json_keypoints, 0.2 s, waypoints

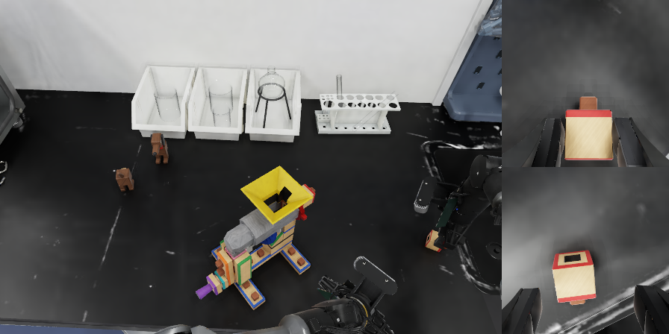R 438 -385 62, 8 -3 -100, 90 -43 9, 58. L 271 -188 33, 44 -41 -80, -68 -73 0, 31. Camera -1 24 766, 65 3 -76, 5 -100 0
{"right": {"points": [427.9, -381.9, 181.9, 402.8, -368.5, 59.0, 472.9, -401.7, 65.7]}, "left": {"points": [217.8, -137.8, 128.1, 253.7, -206.0, 32.7, 288.1, -169.0, 32.5]}}

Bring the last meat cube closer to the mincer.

{"right": {"points": [432.3, -381.3, 171.7, 404.3, -368.8, 49.4, 475.5, -399.5, 54.6]}, "left": {"points": [216.9, -137.3, 126.3, 263.3, -193.9, 30.6, 276.9, -179.3, 30.7]}}
